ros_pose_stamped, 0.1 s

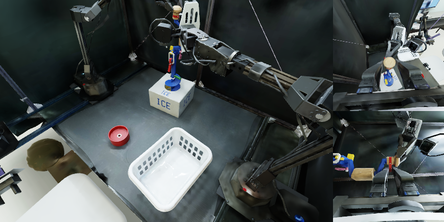R 204 3 459, 64 77 4, -3 -3 100, 7. L 207 36 486, -22 -88 -43, -97 24 1, 37. Camera -345 -354 654, 54 42 -73, 62 -79 0
right_pose: {position: {x: 0.2044, y: 0.0027, z: 0.4592}, orientation: {x: 0.236, y: 0.650, z: 0.678, w: 0.246}}
right_gripper: {position: 0.0071}
left_pose: {position: {x: 0.2069, y: 0.0363, z: 0.4859}, orientation: {x: 0.522, y: -0.665, z: 0.327, w: 0.422}}
left_gripper: {position: 0.0368}

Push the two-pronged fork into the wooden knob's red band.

right_pose: {position: {x: 0.1890, y: 0.0116, z: 0.4593}, orientation: {x: 0.214, y: 0.665, z: 0.678, w: 0.228}}
right_gripper: {position: 0.0000}
left_pose: {position: {x: 0.1959, y: 0.0248, z: 0.4838}, orientation: {x: 0.513, y: -0.669, z: 0.321, w: 0.431}}
left_gripper: {position: 0.0000}
